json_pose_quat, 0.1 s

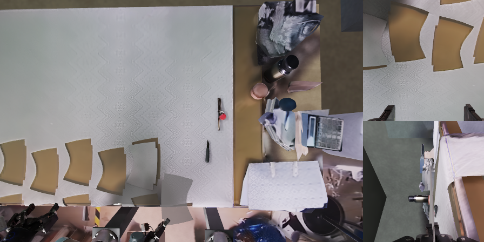R 146 -35 45, 76 -64 1, 0 -1 -100, 3. L 379 389 424, 48 0 -88, -2 100 -1, 88. Camera 672 -148 1150, 3 3 -100, 0 -100 -3
{"right": {"position": [0.146, -0.035, 0.045], "rotation": [0.298, -0.298, 0.639, -0.644], "gripper": 0.003}, "left": {"position": [0.379, 0.389, 0.424], "rotation": [0.250, -0.012, 0.968, -0.003], "gripper": 0.088}}

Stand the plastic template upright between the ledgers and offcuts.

{"right": {"position": [0.151, -0.025, 0.066], "rotation": [0.298, -0.299, 0.639, -0.643], "gripper": 0.000}}
